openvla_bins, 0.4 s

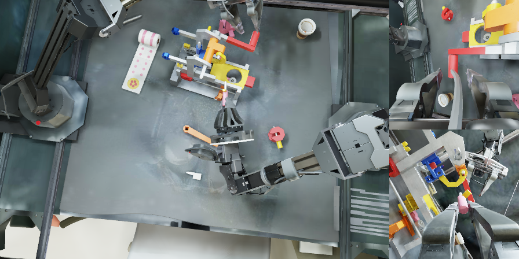R 83 -72 790, -16 -99 3, 45 -10 -89, 11. L 141 -262 784, 48 59 65, -75 -11 65, 37. Camera 919, 1 -19 -98

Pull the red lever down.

98 119 142 124 122 157 0 128 128 128 128 128 128 161
